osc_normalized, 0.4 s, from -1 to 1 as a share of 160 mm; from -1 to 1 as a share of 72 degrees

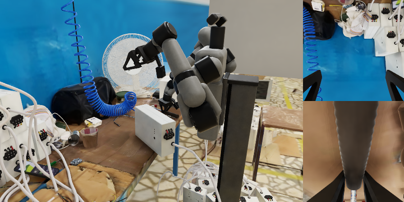R 323 -316 17, 20 -8 -98, 37 93 0, 25. L 275 246 438, 80 -1 -61, 2 100 0, 89. Camera -151 1093 633, 35 -87 -34, -93 -37 0

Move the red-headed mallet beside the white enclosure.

[-0.009, 0.088, 0.335, -0.001, 0.000, 0.042, 1.00, 0.000, 0.000, 0.000, 0.000, 0.000, 0.000, -0.97]
